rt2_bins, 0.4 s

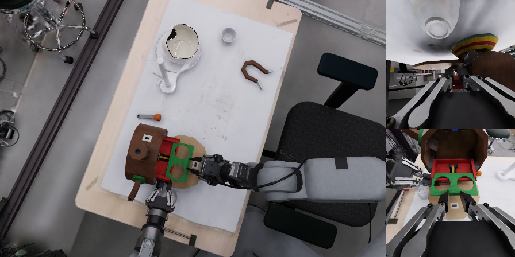R 406 -239 125, 65 31 -70, 43 -90 0, 29. L 441 -161 72, 38 -80 -47, 91 42 3, 9. Camera 399 -233 1037, 8 -11 -99, -78 -62 1

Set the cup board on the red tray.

0 139 133 128 128 128 128 255 128 128 128 128 128 128 255
